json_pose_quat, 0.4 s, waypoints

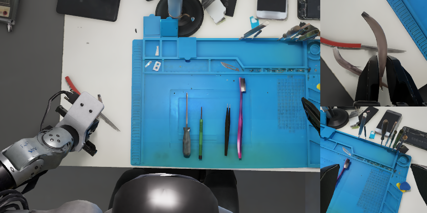R 240 -272 201, 73 34 -60, 40 -92 -4, 82. L 183 175 74, 36 -27 -89, -57 -82 1, 9. Camera 154 10 865, 8 3 -100, 4 -100 -3
{"right": {"position": [0.240, -0.272, 0.201], "rotation": [0.107, -0.877, -0.173, -0.435], "gripper": 0.082}, "left": {"position": [0.183, 0.175, 0.074], "rotation": [0.076, 0.929, -0.291, 0.217], "gripper": 0.009}}

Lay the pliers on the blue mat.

{"right": {"rotation": [0.107, -0.877, -0.172, -0.435]}, "left": {"position": [0.180, 0.145, 0.075], "rotation": [0.126, 0.711, -0.661, 0.205], "gripper": 0.000}}
